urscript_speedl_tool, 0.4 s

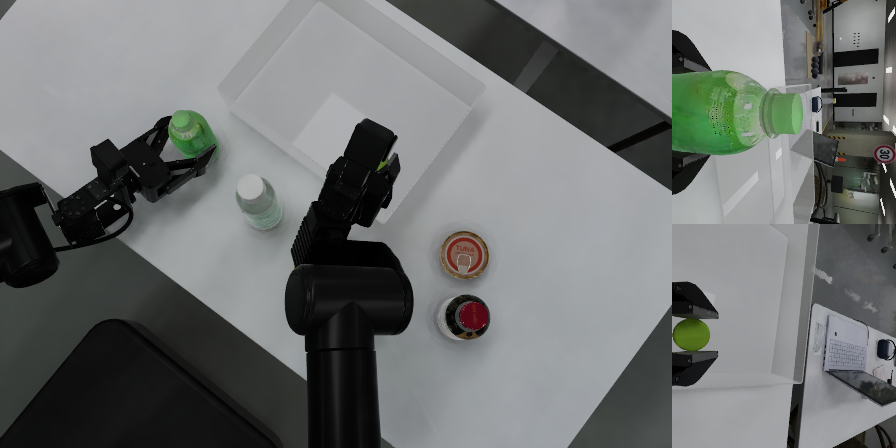R 61 881 253, 37 66 65, 87 -1 -49, 29. L -218 968 314, 72 26 65, 67 0 -74, 61. Camera 1027, 0 98 18, 100 0 0

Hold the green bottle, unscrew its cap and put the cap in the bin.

speedl(in_tool([-0.039, 0.016, 0.100, -0.07, -0.01, 0.09]), a=5) # right
rq_move(255) # right
speedl(in_tool([-0.003, 0.000, 0.000, 0.00, -0.01, 0.00]), a=5) # left
rq_move(206) # left
